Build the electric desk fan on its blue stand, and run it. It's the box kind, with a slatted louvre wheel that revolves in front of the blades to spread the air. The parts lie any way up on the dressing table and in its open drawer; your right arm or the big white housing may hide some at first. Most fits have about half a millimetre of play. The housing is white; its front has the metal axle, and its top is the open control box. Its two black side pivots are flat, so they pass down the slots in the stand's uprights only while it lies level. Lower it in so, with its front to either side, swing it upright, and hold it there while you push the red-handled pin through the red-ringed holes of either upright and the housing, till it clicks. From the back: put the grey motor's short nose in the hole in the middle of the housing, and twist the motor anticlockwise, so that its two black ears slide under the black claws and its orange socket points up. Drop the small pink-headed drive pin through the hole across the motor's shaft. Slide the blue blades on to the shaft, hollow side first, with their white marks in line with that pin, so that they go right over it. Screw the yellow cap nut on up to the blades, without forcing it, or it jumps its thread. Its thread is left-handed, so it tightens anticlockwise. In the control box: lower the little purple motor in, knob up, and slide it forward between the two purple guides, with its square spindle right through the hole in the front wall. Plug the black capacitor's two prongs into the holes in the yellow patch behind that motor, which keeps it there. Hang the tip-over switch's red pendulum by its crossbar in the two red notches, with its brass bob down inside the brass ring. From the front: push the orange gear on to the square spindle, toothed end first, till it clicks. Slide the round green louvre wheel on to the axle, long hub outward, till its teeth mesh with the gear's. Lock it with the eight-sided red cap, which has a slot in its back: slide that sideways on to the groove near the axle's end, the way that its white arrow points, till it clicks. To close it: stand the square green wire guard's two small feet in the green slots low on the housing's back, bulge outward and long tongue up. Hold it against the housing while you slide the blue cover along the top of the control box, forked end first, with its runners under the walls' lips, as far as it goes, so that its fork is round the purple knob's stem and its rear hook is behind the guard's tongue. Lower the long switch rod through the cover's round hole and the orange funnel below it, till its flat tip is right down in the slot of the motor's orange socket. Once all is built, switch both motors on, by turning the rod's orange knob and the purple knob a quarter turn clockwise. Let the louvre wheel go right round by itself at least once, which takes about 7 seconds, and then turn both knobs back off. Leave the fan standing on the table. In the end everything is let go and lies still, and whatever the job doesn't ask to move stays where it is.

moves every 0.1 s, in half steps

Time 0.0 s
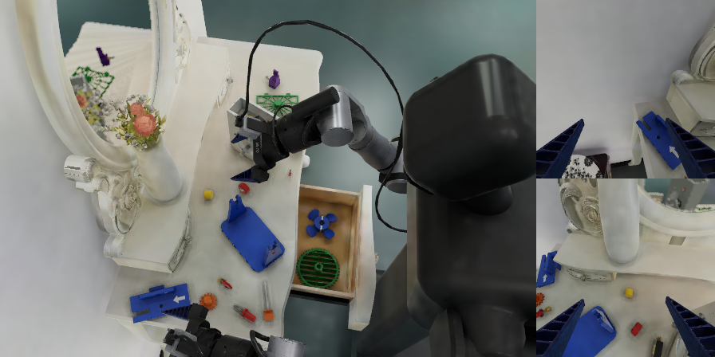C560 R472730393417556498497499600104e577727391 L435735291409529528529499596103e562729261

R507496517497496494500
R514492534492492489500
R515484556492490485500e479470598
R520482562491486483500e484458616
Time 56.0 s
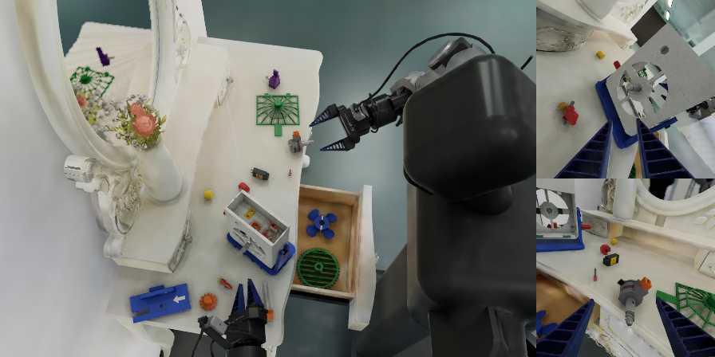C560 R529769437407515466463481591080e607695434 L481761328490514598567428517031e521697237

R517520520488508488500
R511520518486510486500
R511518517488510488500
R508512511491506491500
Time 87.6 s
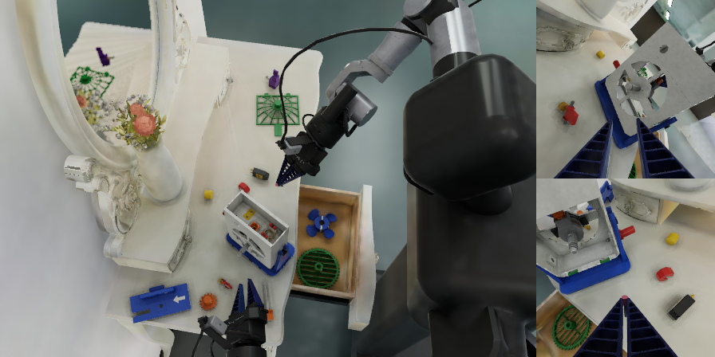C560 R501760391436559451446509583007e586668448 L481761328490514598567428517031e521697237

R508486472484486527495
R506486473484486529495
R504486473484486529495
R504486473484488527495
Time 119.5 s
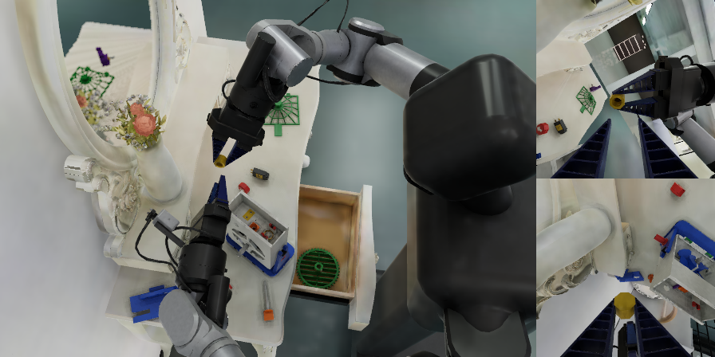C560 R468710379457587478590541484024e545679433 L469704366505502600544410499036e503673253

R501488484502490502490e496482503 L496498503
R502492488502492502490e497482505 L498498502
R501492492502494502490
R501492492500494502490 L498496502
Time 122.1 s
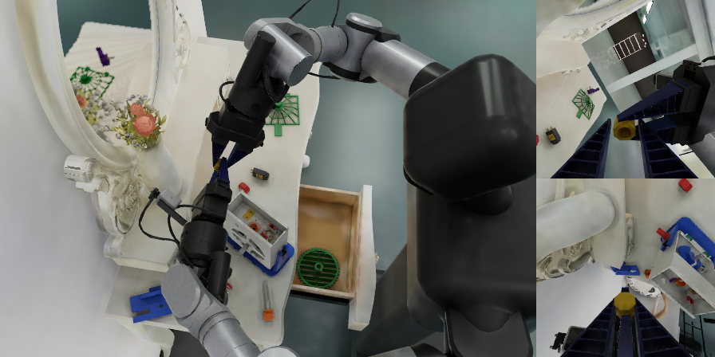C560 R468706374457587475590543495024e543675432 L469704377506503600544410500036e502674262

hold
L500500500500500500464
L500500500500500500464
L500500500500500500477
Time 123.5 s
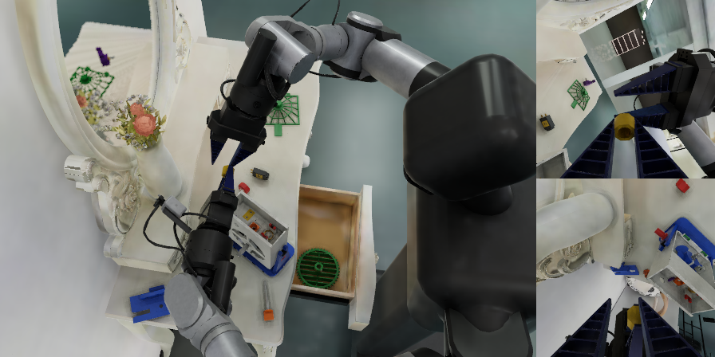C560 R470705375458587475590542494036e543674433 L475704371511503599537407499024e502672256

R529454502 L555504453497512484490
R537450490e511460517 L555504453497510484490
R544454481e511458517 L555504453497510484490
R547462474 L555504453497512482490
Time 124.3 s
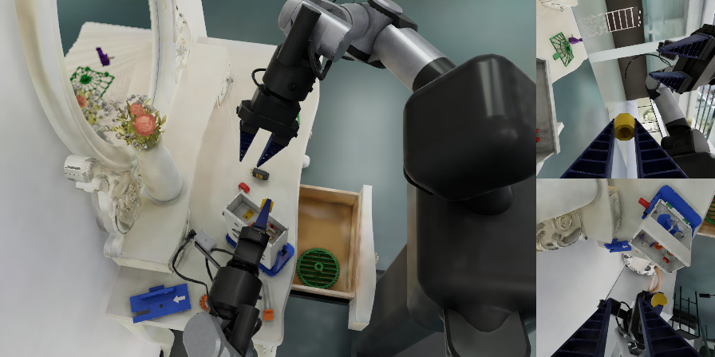C560 R486692367459582460591540488036e552670440 L496704352526502597514401499024e508667239

R536498482465500495500 L553502453497510482490
R535498480465498495500 L555502451497512484490
R535500480465498495500 L551504453497510484490
R535500480463498496500 L548502456497510484490
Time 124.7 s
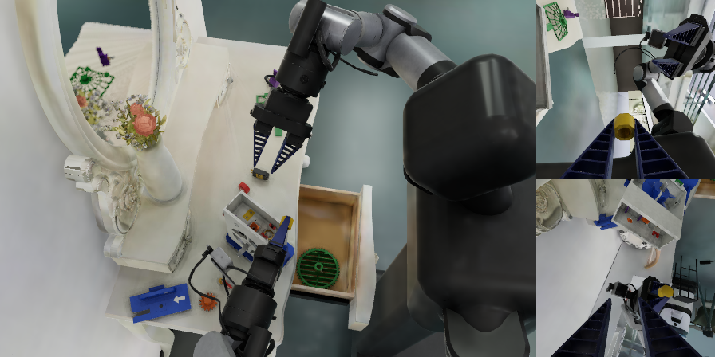C560 R493691362462570439592533480036e563680442 L506704342533501594503400500024e511665234

R535502480463500496500 L530502475498506490490
R535504480463500496500 L511502492
R535508480465498495500
R533510481465498495500
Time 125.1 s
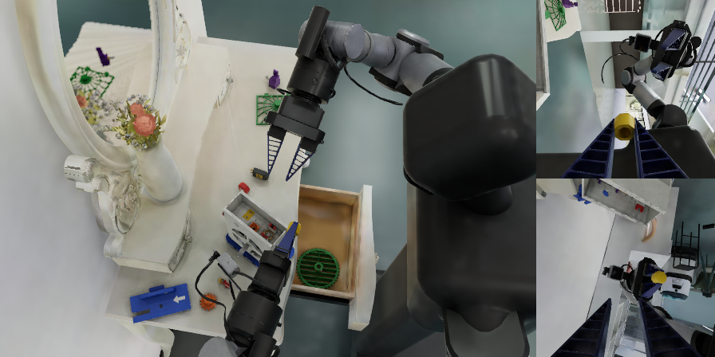C560 R500692358465552422593524474036e575694438 L509704340535500594500400500024e512665232

R531514481463500496500
R530518483463500496500
R528522485463498494500
R524524486463500494500
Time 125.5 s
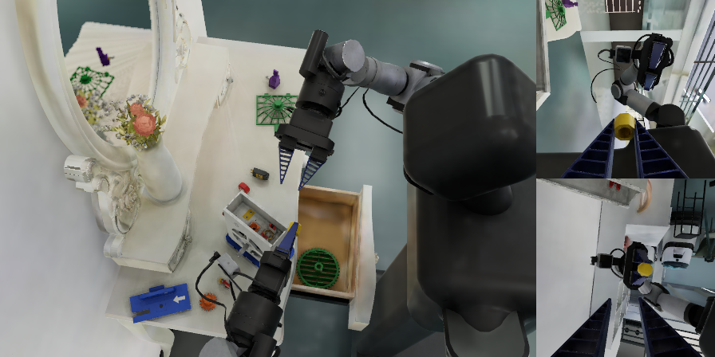C560 R506696354467530411594514470036e587708428 L509704340535500594500400500024e512665232

R524528486465500494500
R522528486465498494500
R520528485465498494500
R516526485468500493500
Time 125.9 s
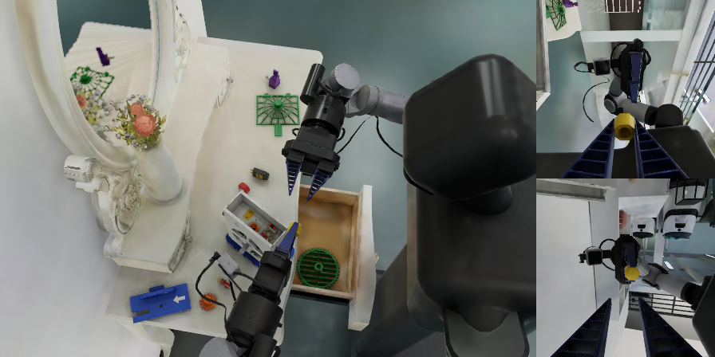C560 R511701351468508405595504469036e595717417 L509704340535500594500400500024e512665232

R512520488477500496500
R504512487489500498500
R499506484
R497502484
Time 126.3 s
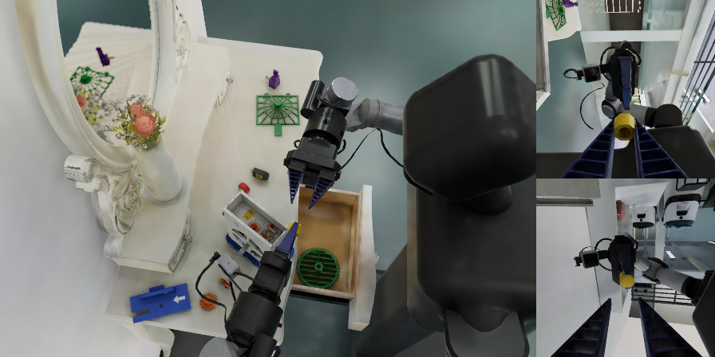C560 R512704348468502405595500468036e597719411 L509704340535500594500400500024e512665232

R500500486
R500500486
R500500486
R498500488
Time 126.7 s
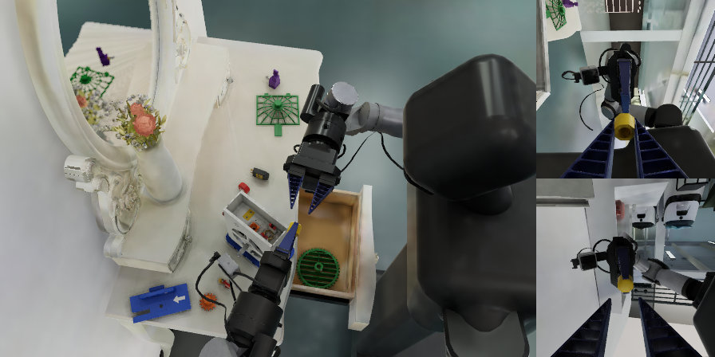C560 R511704346469502405595500469036e597720410 L509704340535500594500400500024e512665232

R498500490498500498500
R499498494
hold
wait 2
R496498486498498502500
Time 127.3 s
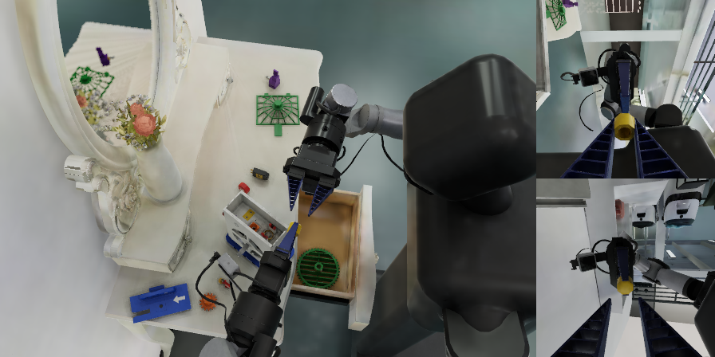C560 R511704344469501405595499469036e597720410 L509704340535500594500400500024e512665232

R492498473
R493500483
R496500485
R495500481
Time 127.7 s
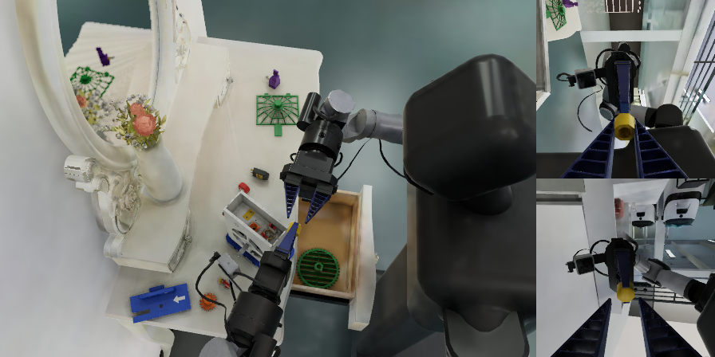C560 R510705340469500405595500469036e595722408 L509704340535500594500400500024e512665232

R495498481
R496498490
R499498492
R498500488
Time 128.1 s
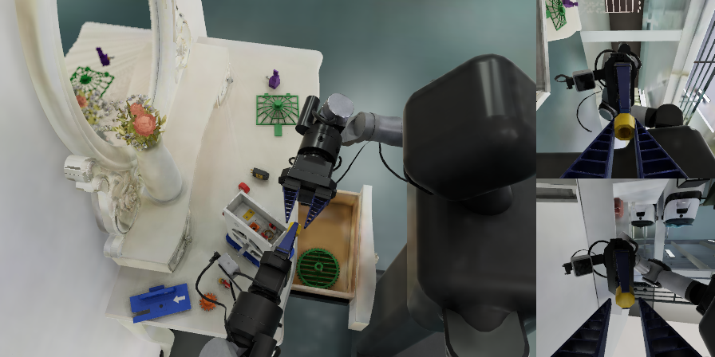C560 R509704338469500405595500469036e594722407 L509704340535500594500400500024e512665232

R496498486
R496498488
R496498488
R499500492
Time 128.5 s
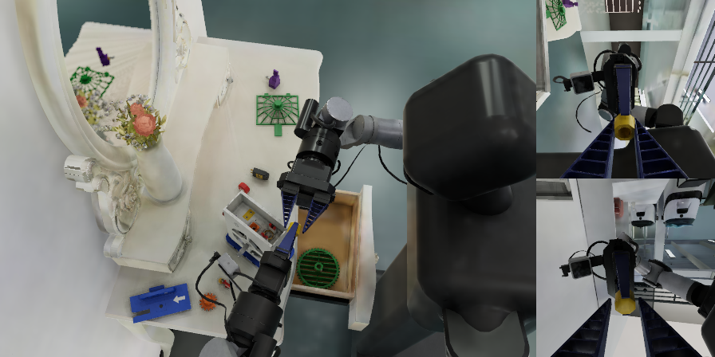C560 R508704336469500405595500469036e593723406 L509704340535500594500400500024e512665232

hold
hold
hold
hold
R500500500500500502464
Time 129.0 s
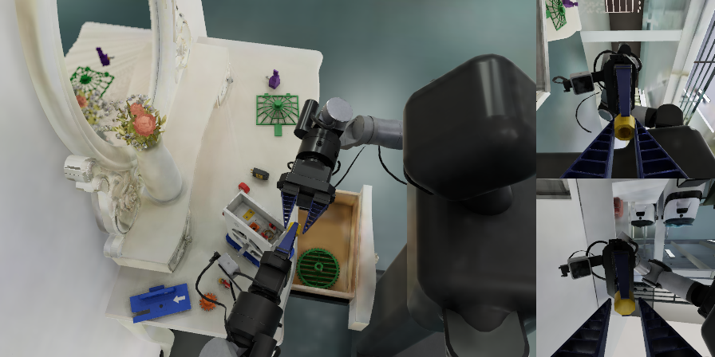C560 R508704335469500405595500469030e593723406 L509704340535500594500400500024e512665232

R500500500500500502464
R500500500500500500477
R500500500500500500478
R500500500500500500478
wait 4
L498500500500500500514
L498500500500500500513
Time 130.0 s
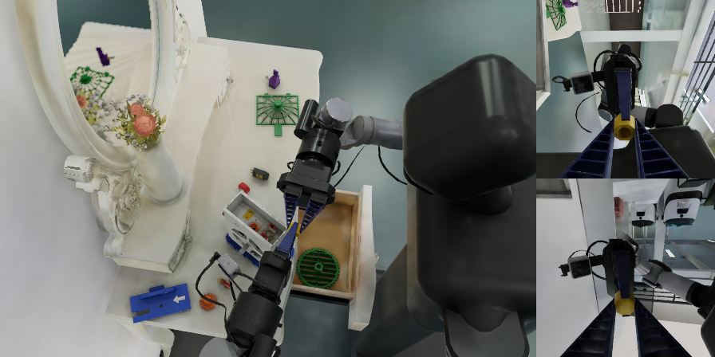C560 R508704335469500405595501469024e593723406 L509704340535500594500400500030e512665232

L500500500500500500511
hold
hold
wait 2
L494500485
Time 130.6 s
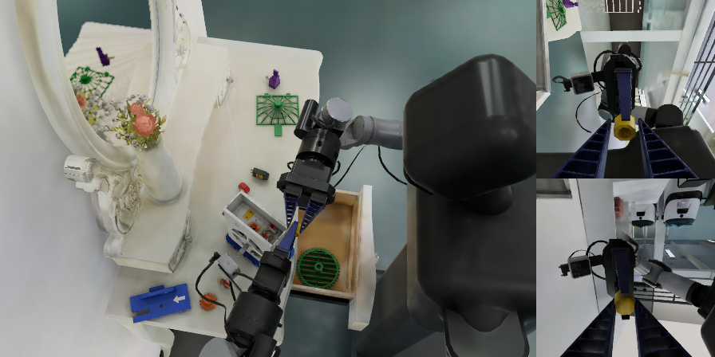C560 R508704335469500405595501469024e593723406 L509704340535500594500400500036e512665231

L489500469
L483498456
L484492452
R499498520509496505490 L484486450
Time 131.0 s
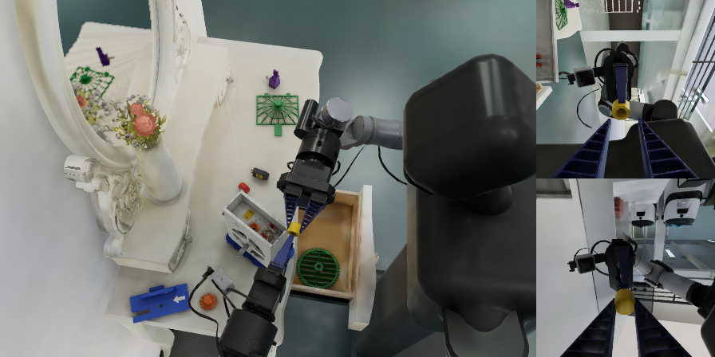C560 R508704336470501405595501470024e592722408 L506702331535500594500400500036e514663228

R498498539520492509490 L486484452
R491500556530490509490 L488482453
R488504565533488507490 L489478457
R484510563535488505490 L489478459
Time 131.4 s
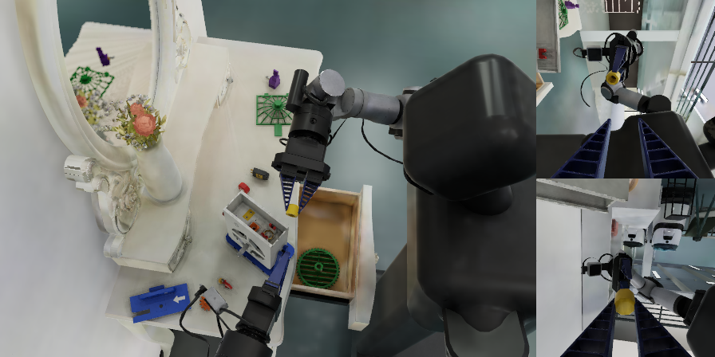C560 R507705347478520405597512480024e584715420 L504698321534500594499400500036e518659224

R483516559535490503490 L492478461
R480524552536492500490 L492474465
R475532547536494496490 L493472467
R476540538536498496490 L495474479
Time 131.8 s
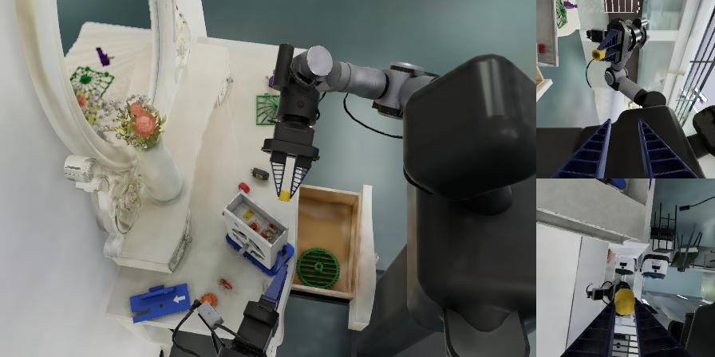C560 R503712358483545413598516489024e574706429 L503693314534500594499400500036e520656221

R475546534538502496490 L496478490
R478552530538504496490 L501482508
R478556528536506496490 L505484521
R484560525533510501490 L506488527e500506500
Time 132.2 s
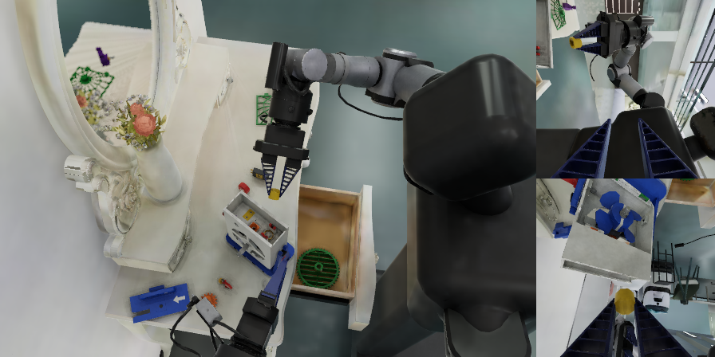C560 R498723365480568429598516489024e571700433 L503690316534500594500400501036e521655221

R485560523531514505490 L507490529e498508500
R491562520530516509490 L508494527
R495562519529518514490e537518492 L508498527
R501562518525520516490e548528486 L506498527
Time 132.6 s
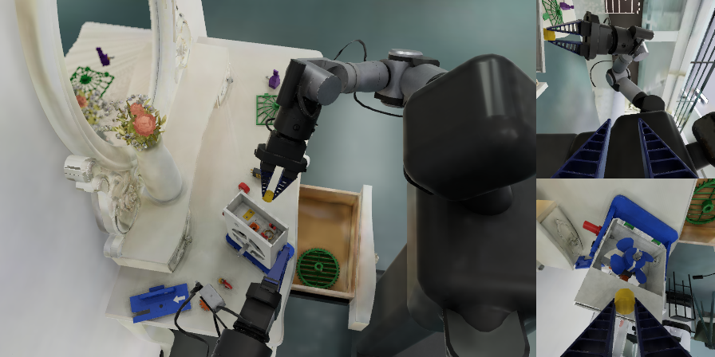C560 R494737370465580450594528480024e576702433 L504690322534500594500400501036e520656221

R502560514523520517490 L506496525
R506560513521518519490 L505496521
R506556511520518521490 L505496519
R510558511516518524490 L503496518
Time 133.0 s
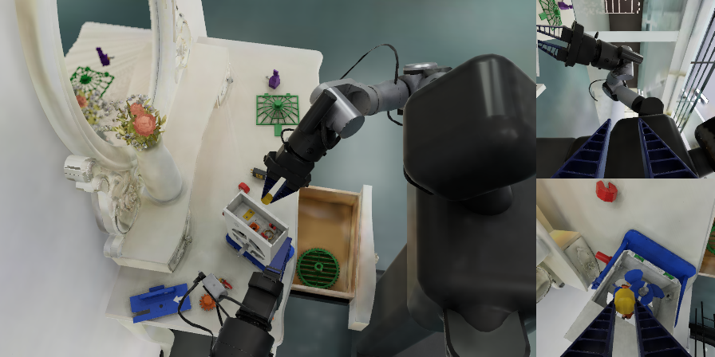C560 R493749375445579471583548472024e590708428 L505690326534500594500400501036e519656223

R511556508514516526490 L503496516
R518558509512512526490 L504498514
R517554507511508531490 L504498514
R520550509505500532490e591494449 L502498512
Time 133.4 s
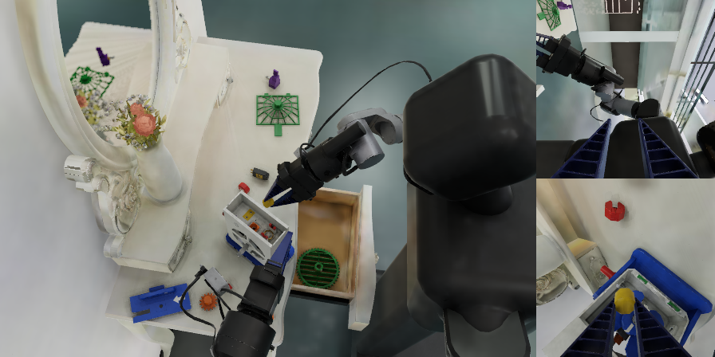C560 R495758377426565482567569473024e609712418 L505690329534500594499400501036e518657223

R523544504499492531490 L502496510
R520532509496488527490 L501496508
R519524503494480525490 L503496508
R514514502492476524490 L503498506
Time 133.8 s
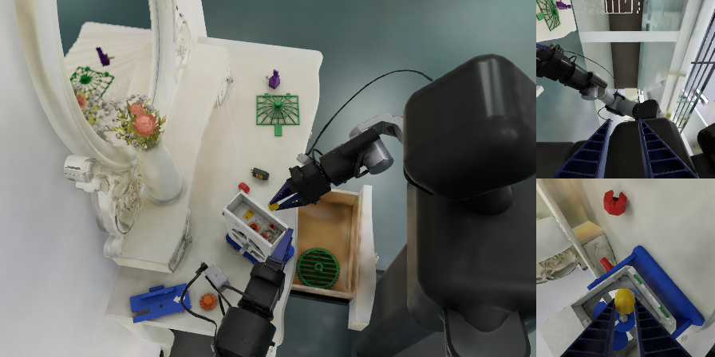C560 R498762377416545470552582476024e614704423 L506689330534500594499400501036e518657224

R514512500489474522490 L501498504
R510504498489474522490
R512504498489474520490
R510500496489472520490
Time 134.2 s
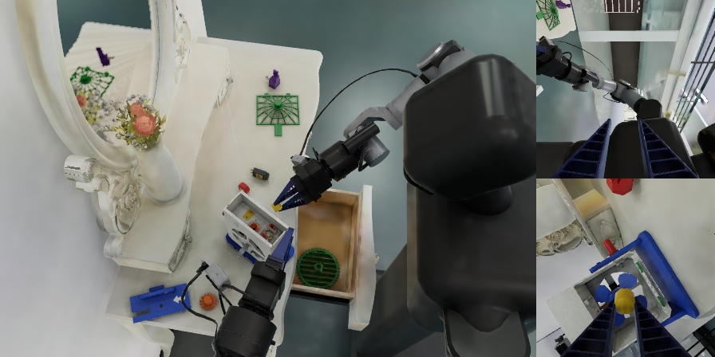C560 R500761376417527450542587476024e600698435 L506689330535500594499400500036e518657224

R510500496489472520490
R505498495489472522490
R505496495489472522490
R501494492489474520490
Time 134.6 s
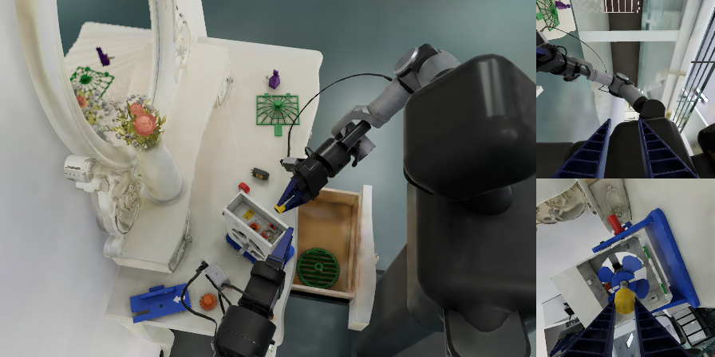C560 R502759374427508432532591476024e587701434 L506689330535500594500400500036e517657224

R496494488489476520490
R488498486494486513490
R484504488
R488500488
